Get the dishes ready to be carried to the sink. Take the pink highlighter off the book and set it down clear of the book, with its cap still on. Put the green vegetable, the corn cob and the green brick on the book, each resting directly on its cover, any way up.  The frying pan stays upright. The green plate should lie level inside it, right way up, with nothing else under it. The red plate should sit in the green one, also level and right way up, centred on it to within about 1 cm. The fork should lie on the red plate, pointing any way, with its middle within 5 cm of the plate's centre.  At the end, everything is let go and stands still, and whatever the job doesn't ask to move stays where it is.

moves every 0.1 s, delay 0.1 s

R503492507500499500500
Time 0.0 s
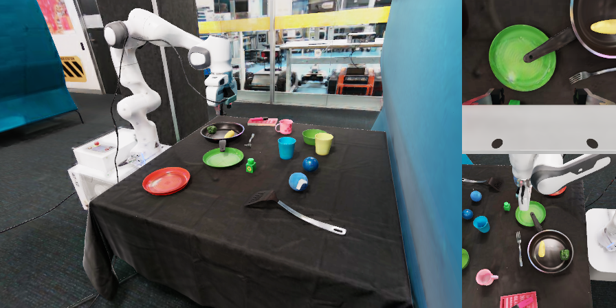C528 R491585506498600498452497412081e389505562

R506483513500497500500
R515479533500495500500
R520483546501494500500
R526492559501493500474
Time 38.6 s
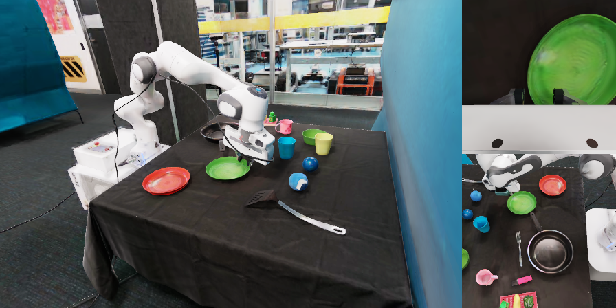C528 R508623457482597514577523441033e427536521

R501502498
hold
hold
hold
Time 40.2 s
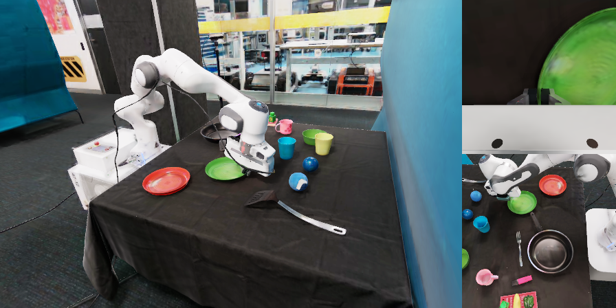C528 R508634456483598513578522441004e429540519

hold
R500491500
R500483500
R500472500
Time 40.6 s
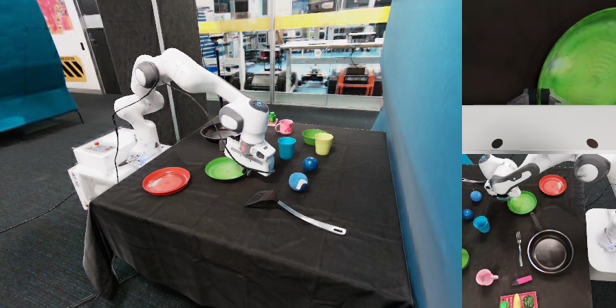C528 R508633456483598512578521441004e429539519

R500469501
R500475501
R500482501
R500493501
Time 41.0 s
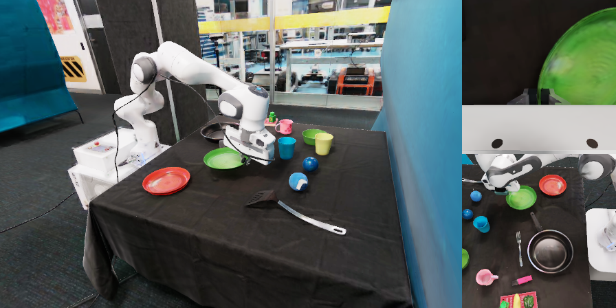C528 R508622456482598512578521441004e427536521

hold
hold
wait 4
R499492505
R499483510
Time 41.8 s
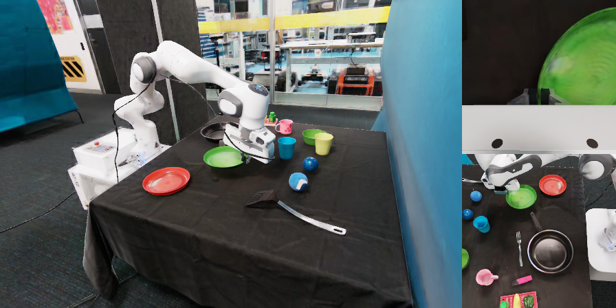C528 R508620457482598513578522441004e427535522

R497477528
R495479542
R494488557
R494493561
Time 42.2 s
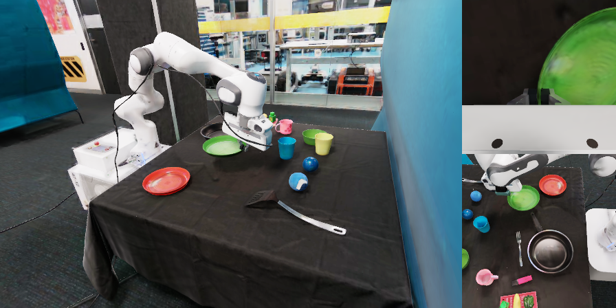C528 R507612469482597513578522441004e423527529

R492498563
R492499562
R493500562
R493500562
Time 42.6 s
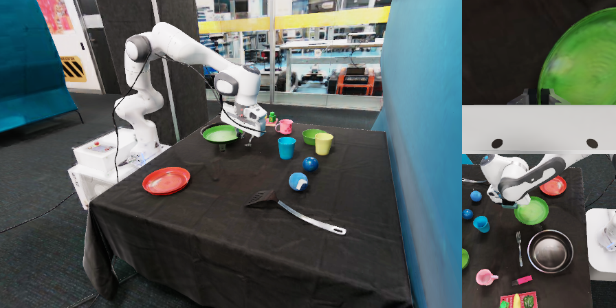C528 R505611495482597513578522441004e416517541

R493501562
R493502562
R493506561
R493510561
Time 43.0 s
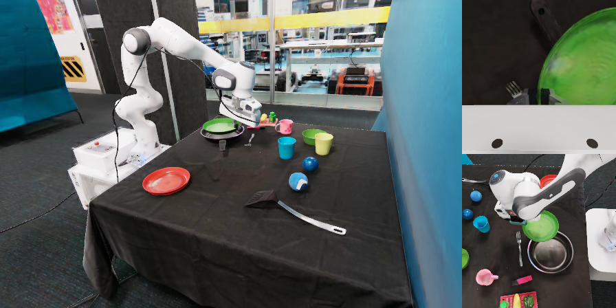C528 R504611522482598513578522441004e410512552

R494519556
R495526553
R497533536
R498536522
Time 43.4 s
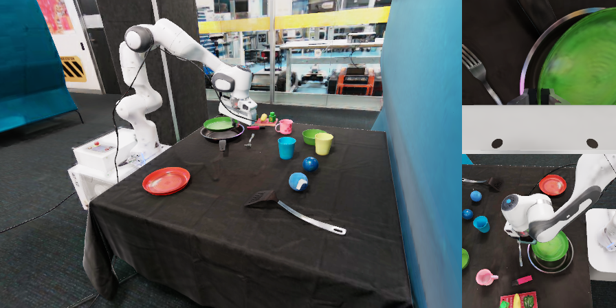C528 R502619545482598513578522441004e409510557

R500529506
R501522501
R502514500
R501513500
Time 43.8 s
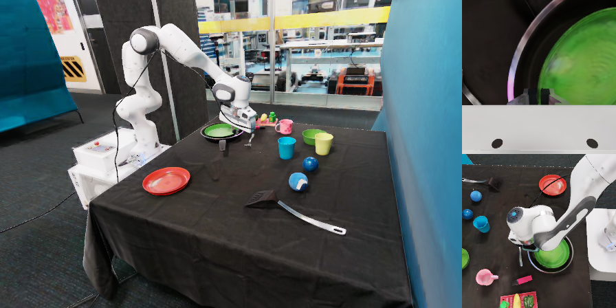C528 R501630549482598513578522441004e413512555

R501509500500501499514
R501503499500501499507
hold
hold
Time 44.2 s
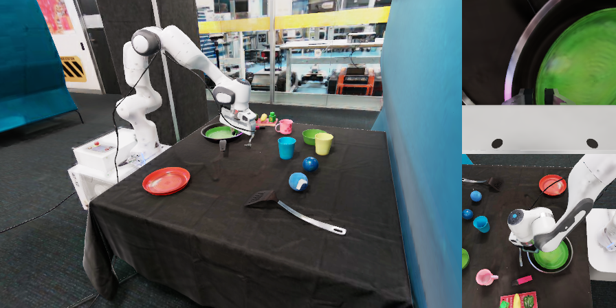C528 R502633549483598513578522441012e415513554

hold
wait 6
R498489498
R497478495
R489466480
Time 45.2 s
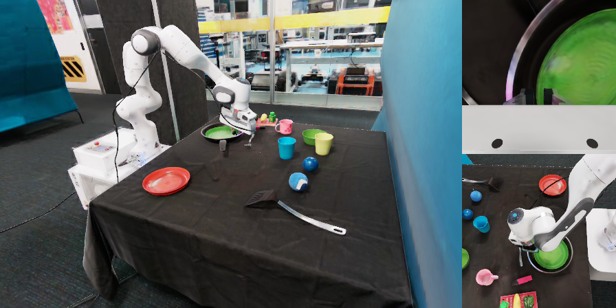C528 R501631548484598513577521440011e413512555

R483464467
R475473450500500501522
R472482444500499501522
R470492441500499501512
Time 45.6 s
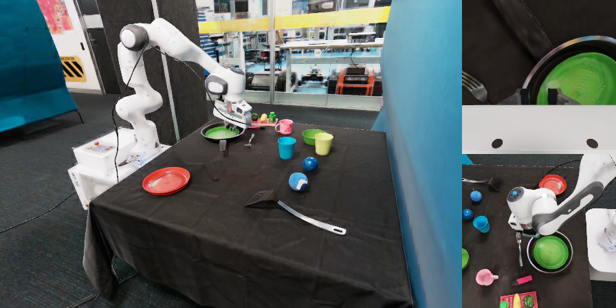C528 R494618533483598513578521440026e404508558

R470496439
R470498440
R471499440
R471499440
